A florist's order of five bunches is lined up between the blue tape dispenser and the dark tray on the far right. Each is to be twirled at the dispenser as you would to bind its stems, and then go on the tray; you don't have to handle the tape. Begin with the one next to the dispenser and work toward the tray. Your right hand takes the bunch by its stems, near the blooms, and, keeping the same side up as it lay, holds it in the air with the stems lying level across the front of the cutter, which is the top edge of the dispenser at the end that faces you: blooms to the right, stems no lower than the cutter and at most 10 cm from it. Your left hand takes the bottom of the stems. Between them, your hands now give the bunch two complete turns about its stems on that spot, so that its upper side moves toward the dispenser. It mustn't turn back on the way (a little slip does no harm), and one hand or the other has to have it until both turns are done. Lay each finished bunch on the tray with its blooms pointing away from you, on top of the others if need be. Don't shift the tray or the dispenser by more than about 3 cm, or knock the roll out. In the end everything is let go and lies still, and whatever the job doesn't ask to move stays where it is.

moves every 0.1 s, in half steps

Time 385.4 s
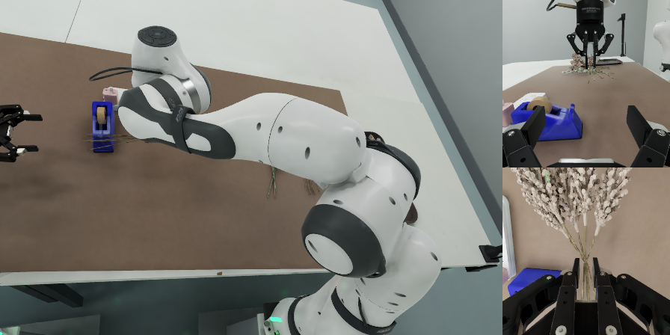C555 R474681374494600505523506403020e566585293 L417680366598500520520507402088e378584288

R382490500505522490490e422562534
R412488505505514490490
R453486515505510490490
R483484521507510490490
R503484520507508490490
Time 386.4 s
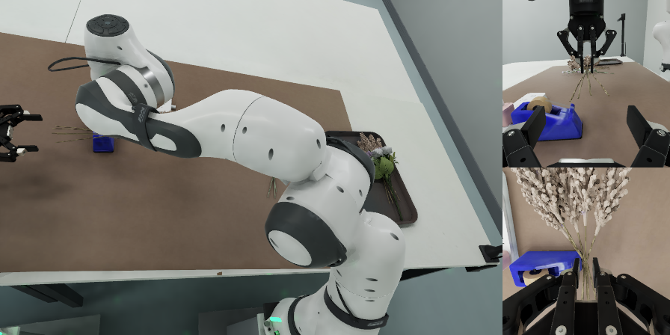C555 R460680373498600506516506402020e556593298 L417680366598500520520507402088e378584288

hold
hold
R498504498
hold
hold
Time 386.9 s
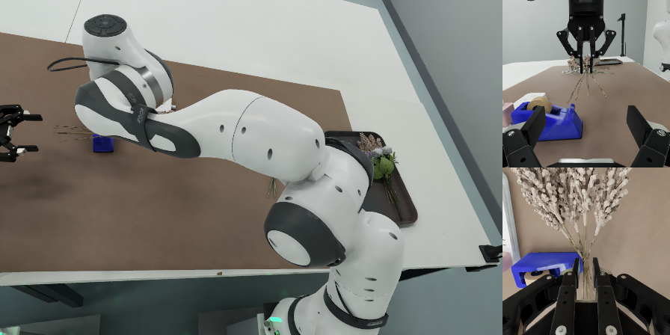C555 R460680374499600507516507401020e556593298 L417680366598500520520507402088e379584288

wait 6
L522500503
L546498509
L565500512
L577500512
L556504509
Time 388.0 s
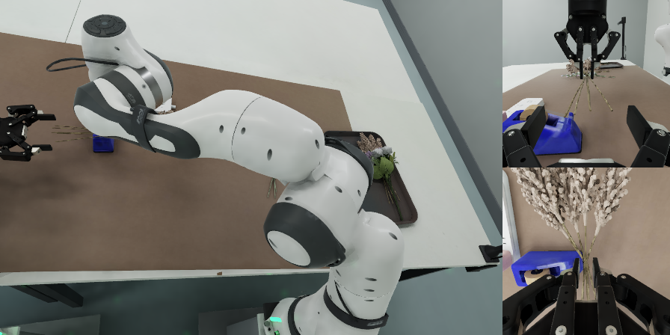C555 R459680374498600507516507402020e556593298 L426680368598497519519506402088e381584289

L532502504
L508500500
L498500500500498506500
hold
hold
